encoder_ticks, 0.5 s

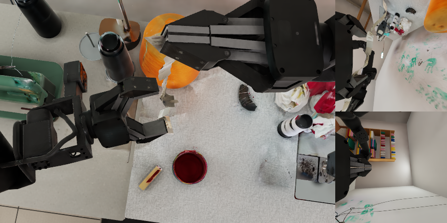R joints -60 -28 20 -118 -88 46 28, 337 45 663, -17 96 21, 99 17 0, 3. L joints -40 83 -59 -140 179 13 -5, 336 52 392, 37 -93 1, 36 15 92, 106. Camera 211 39 970, 20 3 -98, 13 -99 0
1365,1730,2278,704,1043,2573,2362,3,1594,2991,1372,453,4087,2195,1992,106

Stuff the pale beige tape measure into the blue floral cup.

1370,1728,2278,701,1046,2571,2364,0,1722,2956,1511,448,4088,2169,2034,37
